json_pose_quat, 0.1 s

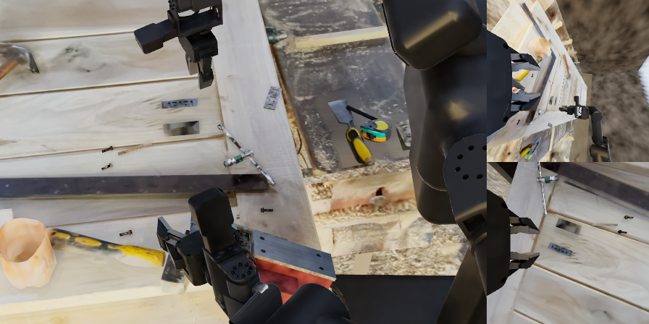R 428 -333 75, 0 0 -100, 48 -88 0, 41. L 419 182 276, 47 -81 -34, -86 -50 0, 51. Camera 317 806 1173, 1 -63 -77, -100 -1 0
{"right": {"position": [0.428, -0.333, 0.075], "rotation": [0.002, 0.969, 0.245, 0.000], "gripper": 0.041}, "left": {"position": [0.419, 0.182, 0.276], "rotation": [0.285, 0.710, -0.409, 0.497], "gripper": 0.051}}

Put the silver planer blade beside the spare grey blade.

{"right": {"position": [0.373, -0.332, 0.076], "rotation": [-0.002, 0.924, 0.382, -0.003]}}
